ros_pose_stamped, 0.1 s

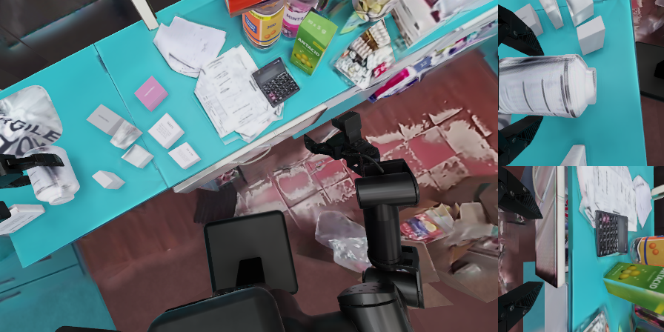R 451 -332 -10, 66 24 -71, 34 -94 0, 103. L 423 509 84, 12 -12 -99, -31 94 -15, 101. Camera 248 -69 769, 14 -1 -99, -16 -99 -1
right_pose: {position: {x: 0.4511, y: -0.3325, z: -0.0097}, orientation: {x: -0.910, y: -0.162, z: -0.375, w: 0.067}}
right_gripper: {position: 0.1030}
left_pose: {position: {x: 0.4232, y: 0.5094, z: 0.0836}, orientation: {x: -0.161, y: 0.983, z: -0.068, w: 0.050}}
left_gripper: {position: 0.1009}

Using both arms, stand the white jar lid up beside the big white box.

right_pose: {position: {x: 0.4511, y: -0.3327, z: -0.0098}, orientation: {x: -0.910, y: -0.162, z: -0.376, w: 0.068}}
left_pose: {position: {x: 0.4060, y: 0.4964, z: 0.1292}, orientation: {x: -0.163, y: 0.982, z: -0.073, w: 0.058}}
left_gripper: {position: 0.0735}
